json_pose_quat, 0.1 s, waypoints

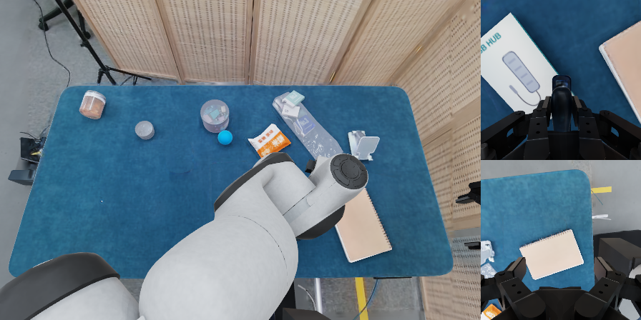R 351 -458 299, -1 1 -100, -100 1 1, 85. L 395 -162 107, 0 -1 -100, -23 -97 1, 26. Camera 233 23 871, 36 2 -93, 8 -100 1
{"right": {"position": [0.351, -0.458, 0.299], "rotation": [0.000, -0.702, 0.712, 0.010], "gripper": 0.085}, "left": {"position": [0.395, -0.162, 0.107], "rotation": [0.005, 0.993, -0.115, 0.000], "gripper": 0.026}}

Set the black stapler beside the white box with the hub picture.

{"left": {"position": [0.394, -0.196, 0.105], "rotation": [0.000, 0.999, -0.053, 0.000], "gripper": 0.000}}
